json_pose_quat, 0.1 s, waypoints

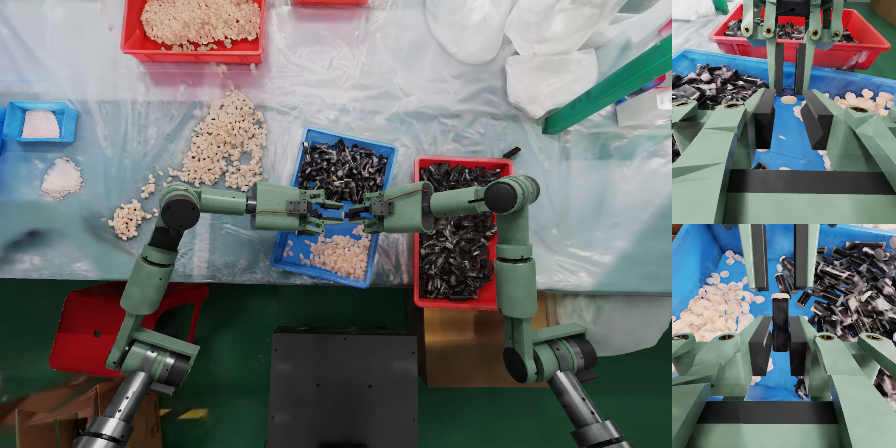R 565 -8 81, 1 66 -76, 100 -2 0, 14. L 567 40 95, 1 -87 -49, -100 0 -1, 22. Camera 451 41 834, 12 0 -99, 2 -100 0
{"right": {"position": [0.565, -0.008, 0.081], "rotation": [0.246, -0.668, -0.656, -0.249], "gripper": 0.014}, "left": {"position": [0.567, 0.040, 0.095], "rotation": [0.352, 0.611, -0.612, 0.359], "gripper": 0.022}}

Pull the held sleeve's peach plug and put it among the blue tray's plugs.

{"right": {"position": [0.568, -0.013, 0.079], "rotation": [0.244, -0.668, -0.658, -0.247], "gripper": 0.000}, "left": {"position": [0.566, 0.033, 0.089], "rotation": [0.357, 0.607, -0.613, 0.360], "gripper": 0.024}}
